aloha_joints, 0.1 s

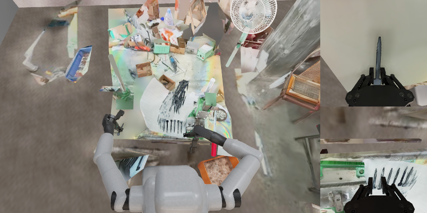R joints 59 46 -90 -94 -49 -32 46, 393 -147 99, 14 22 -97, -3 98 22, 18. L joints -56 32 83 -28 -48 49 -33, 482 401 7, 3 -1 -100, -34 -94 0, 15. Camera 54 48 1408, 42 0 -91, -2 -100 -1
[-0.975, 0.560, 1.457, -0.489, -0.837, 0.861, -0.584, 0.20, 1.024, 0.806, -1.566, -1.645, -0.856, -0.550, 0.810, 0.25]

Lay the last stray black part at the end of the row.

[-0.971, 0.548, 1.458, -0.471, -0.836, 0.850, -0.587, 0.07, 1.024, 0.806, -1.566, -1.645, -0.856, -0.550, 0.810, 0.26]
